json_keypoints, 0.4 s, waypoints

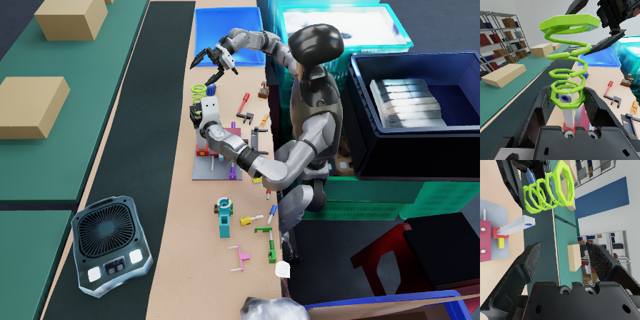R 345 -104 312, 74 53 -41, 54 -12 83, 68. L 349 -14 258, 35 -92 -16, -93 -33 -14, 46. Camera 260 737 948, -3 -61 -79, -100 5 0
{"right": {"points": [256.1, -167.9, 360.4, 321.5, -99.0, 274.8, 369.1, -109.3, 348.5]}, "left": {"points": [306.8, 97.1, 276.8, 318.3, -24.5, 252.9, 379.5, -2.8, 262.3]}}

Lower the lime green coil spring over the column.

{"right": {"points": [256.0, -167.9, 360.3, 321.2, -98.9, 274.3, 369.3, -109.3, 349.0]}, "left": {"points": [307.8, 82.1, 268.4, 347.0, -31.4, 258.5, 365.2, -23.5, 260.5]}}
